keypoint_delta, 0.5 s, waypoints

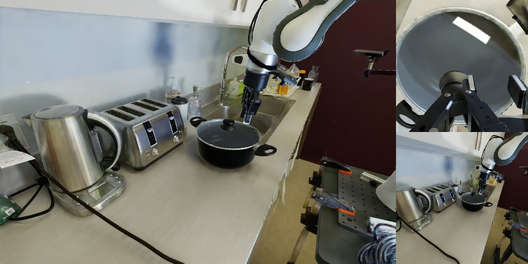R 170 261 615, -11 99 5, 1 5 -100, 44. Camera 450, 1 46 89, 100 -3 0

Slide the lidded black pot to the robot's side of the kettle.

R542507450495503468532500515
